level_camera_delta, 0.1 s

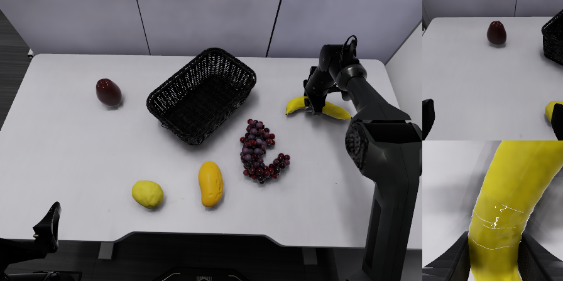R 292 671 483, 5 99 13, -7 13 -99, 35. L -315 458 110, -2 49 87, 100 6 -2, 100. Camera 693, 0 88 47, 100 0 0

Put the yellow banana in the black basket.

R487452504508495500465
